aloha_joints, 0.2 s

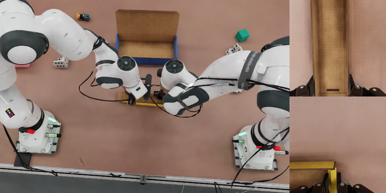R joints 96 19 -24 -142 23 158 53, 173 -91 22, 0 -1 -100, -1 -100 1, 18. L joints -47 20 -20 -142 19 163 9, 176 74 21, 0 -7 -100, -100 3 -1, 56. Camera -302 3 1166, 39 1 -92, 7 -100 2
[-0.818, 0.357, -0.341, -2.478, 0.328, 2.847, 0.165, 0.63, 1.668, 0.338, -0.420, -2.474, 0.403, 2.759, 0.921, 0.20]

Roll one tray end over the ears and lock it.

[-0.819, 0.356, -0.340, -2.480, 0.328, 2.848, 0.163, 0.63, 1.667, 0.330, -0.417, -2.483, 0.408, 2.767, 0.916, 0.00]
